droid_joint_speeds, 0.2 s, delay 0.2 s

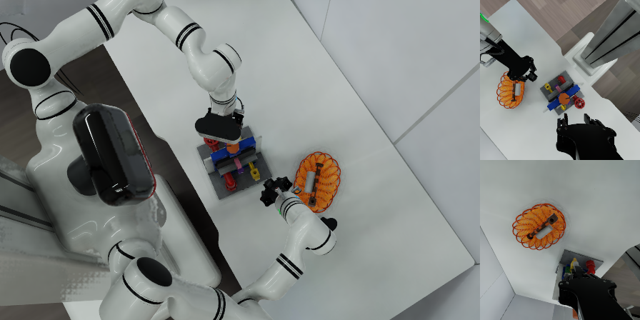R joints 30 99 -97 -76 -109 -82 -84, 339 -113 121, 5 55 -83, -97 -17 -17, 14. L joints -81 -87 134 83 94 90 239, 307 62 214, 0 -1 -100, -73 68 0, 43. Camera 144 -314 1347, 13 24 -96, 87 -49 -1

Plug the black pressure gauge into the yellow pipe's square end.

[-0.13, 0.19, 0.04, -0.06, -0.03, 0.10, 0.40, 1.00, 0.00, 0.00, 0.00, 0.00, 0.00, 0.00, 0.00, 0.21]
